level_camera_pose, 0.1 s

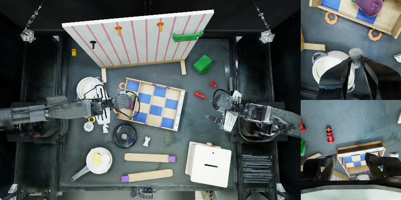R 263 723 40, -54 83 15, -37 -8 -93, 59. L -175 744 73, 8 98 20, 17 18 -97, 12. Camera 855, 1 99 11, 100 -1 0
R566681260446583515463492407059 L456686268508598520517518403012

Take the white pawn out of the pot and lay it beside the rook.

L465684262510598518516516403000
